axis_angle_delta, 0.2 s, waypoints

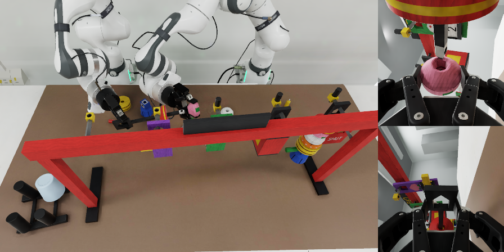R 557 -233 224, 80 60 4, -4 12 -99, 46. L 527 7 256, 73 60 34, 30 18 -94, 57. Camera 1047 -42 876, -58 3 -81, 3 100 2

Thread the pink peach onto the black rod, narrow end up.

right position: 0.0 0.0 0.0; gripper: 0.7
left position: 0.3 -0.6 0.0; rotation: 0.72 0.04 0.69 0.7; gripper: 1.6
